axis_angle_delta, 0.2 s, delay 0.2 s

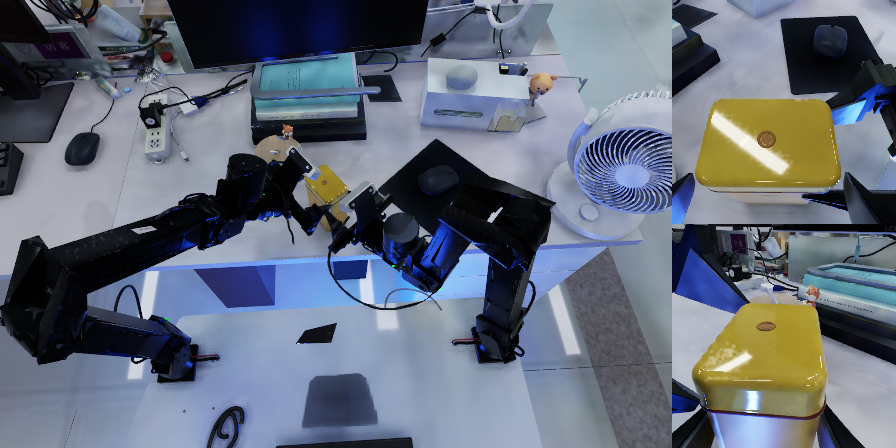R 284 -18 90, 76 64 -12, 65 -76 0, 57. L 289 28 124, 47 -68 -55, -82 -58 1, 88. Camera -157 -8 826, 47 -1 -88, -6 -100 -2

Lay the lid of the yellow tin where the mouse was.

right position: 0.0 0.0 0.0; rotation: 0.89 -0.42 -0.19 0.1; gripper: 4.4
left position: 1.4 -2.0 0.0; rotation: -0.85 -0.31 0.43 0.5
